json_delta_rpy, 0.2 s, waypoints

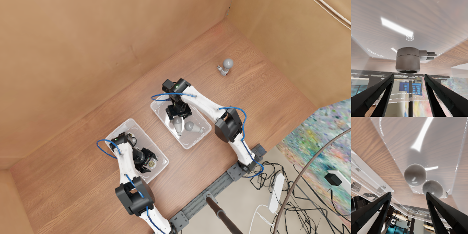R 400 -111 96, -23 33 -91, -33 -91 -25, 71. L 295 132 59, -60 -22 -77, 34 -94 1, 61. Camera 228 24 1026, 20 -14 -97, -61 -79 -1

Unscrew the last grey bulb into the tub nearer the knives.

{"right": {"position": {"x": -8.7, "y": -43.9, "z": 60.0}, "rotation": {"roll": -11.4, "pitch": -17.5, "yaw": -3.6}, "grip": 0.76}, "left": {"position": {"x": 1.8, "y": -14.0, "z": 60.0}, "rotation": {"roll": -5.8, "pitch": -5.5, "yaw": 2.7}, "grip": 0.66}}
